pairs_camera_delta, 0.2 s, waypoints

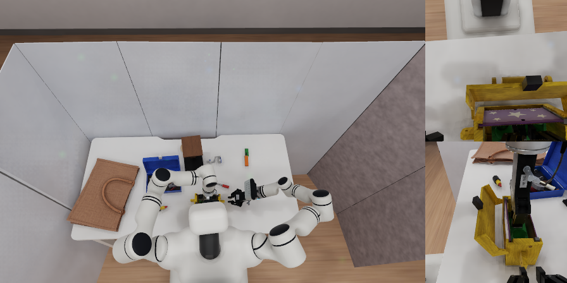R 93 304 1338, -73 31 61, 3 -88 48, 18. L -28 311 1345, -4 49 87, -100 -4 -2, 19. Camera 1395, 2 -49 -87

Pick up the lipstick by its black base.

R: position x=+0 y=+0 z=-1 rotation rx=+0.2 ry=+0.0 rz=+0.0 grip=+1 | L: position x=-21 y=-26 z=-47 rotation rx=+0.5 ry=-3.9 rz=-8.3 grip=-1
